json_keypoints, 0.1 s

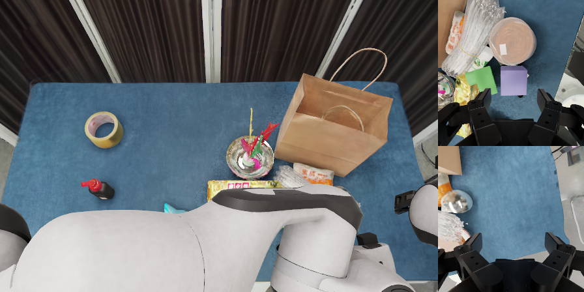R 348 -450 159, 0 0 -100, -23 -97 0, 85. L 269 -216 128, 31 5 -95, -92 -24 -31, 64. Camera 199 -23 872, 38 3 -92, 4 -100 -1
{"right": {"points": [348.1, -449.8, 278.8, 359.9, -398.8, 158.8, 335.9, -500.9, 158.8]}, "left": {"points": [232.7, -222.0, 242.3, 230.8, -226.1, 115.3, 307.8, -206.1, 141.0]}}

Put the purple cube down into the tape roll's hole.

{"right": {"points": [347.2, -449.2, 279.5, 359.2, -397.8, 159.6, 335.2, -500.0, 159.4]}, "left": {"points": [239.2, -221.8, 225.4, 237.2, -225.9, 98.4, 314.3, -206.1, 124.0]}}
